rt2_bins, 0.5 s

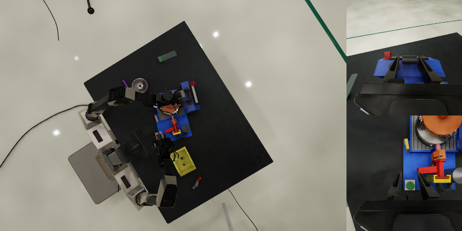R 280 -30 96, 18 61 -77, 96 -29 0, 42. L 563 80 236, 90 -27 -34, -29 -96 -1, 53. Camera 382 -31 1459, 3 5 -100, 85 -52 0

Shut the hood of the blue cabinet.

0 128 128 128 128 128 128 148 128 128 128 128 128 127 255
